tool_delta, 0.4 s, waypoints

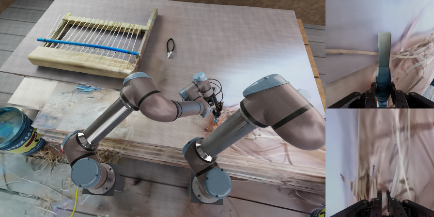R 654 1002 442, -6 100 1, -24 -1 -97, 10. L 383 1056 525, 50 76 -43, 69 -64 -34, 31. Camera 1107, 1 88 47, 100 -1 0

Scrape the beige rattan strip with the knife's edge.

R492480542500507492510 L500500500500500500469
